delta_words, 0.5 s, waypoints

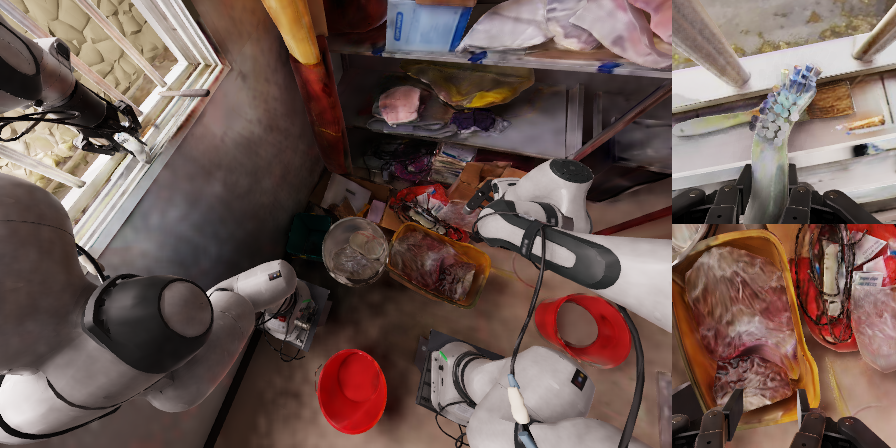R 352 768 237, -8 100 -2, 71 7 70, 49. L -575 355 380, -20 97 11, 53 1 85, 33. Camera 1346, -16 92 36, 99 17 0

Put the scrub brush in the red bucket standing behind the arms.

R right 0 tipaway 0 open 1 L left 1 up 2 away 3 tipaway 1 cw 1 close 33
